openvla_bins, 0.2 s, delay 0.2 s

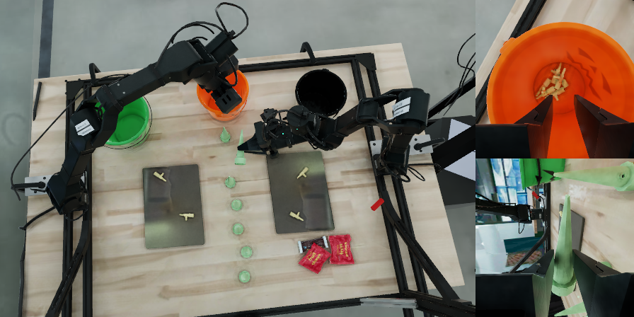R 13 -26 972, -94 26 21, 27 20 94, 17. L -47 -201 993, 27 6 96, 58 78 -22, 20. Camera 1035, -1 -25 -97

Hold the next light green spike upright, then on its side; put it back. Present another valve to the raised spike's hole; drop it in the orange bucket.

128 128 128 128 128 128 0 127 128 126 131 129 128 68
